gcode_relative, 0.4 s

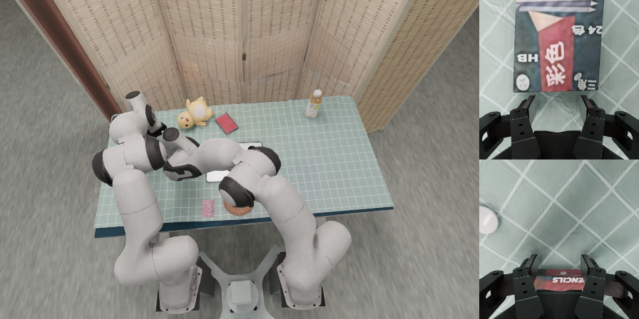R 518 293 19, 13 12 -98, -66 75 0, 50. L 645 405 18, -14 -11 -98, -66 75 1, 50. Camera -139 -21 1235, 48 1 -88, -3 -100 -2

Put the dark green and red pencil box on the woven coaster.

T1 G91 G1 X4.6 Y3.5 Z4.2 A0.0 B0.0 C0.0 S50.0
T2 G91 G1 X-4.6 Y-3.7 Z4.9 A0.0 B0.0 C0.0 S50.0
